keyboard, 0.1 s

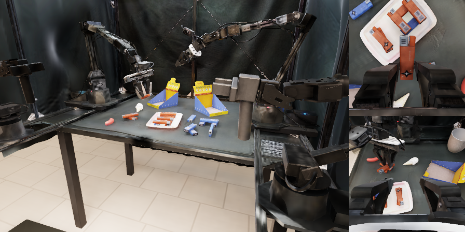R 24 76 1038, -77 57 28, 34 0 94, 47. L -147 223 1011, 34 92 -22, -76 13 -64, 24. Camera 350, 0 32 95, 100 0 0

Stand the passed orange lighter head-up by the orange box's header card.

R> a1 r1 x1 L> d9 r7 w2 k2 q3 l2 x24
